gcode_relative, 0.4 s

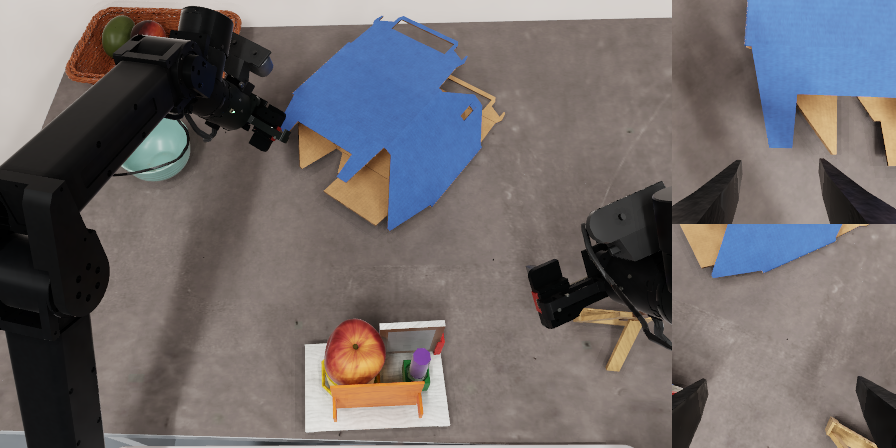R 249 -222 192, 59 25 -77, 39 -92 0, 86. L 520 144 106, 40 -31 -86, -60 -80 1, 45. Camera -1 1 710, 50 5 -87, 0 -100 -5

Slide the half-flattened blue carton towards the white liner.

T1 G91 G1 X0.0 Y0.0 Z0.0 A0.0 B0.0 C0.0 S86.4
T2 G91 G1 X1.0 Y0.4 Z-1.3 A-0.3 B0.0 C-0.1 S43.7
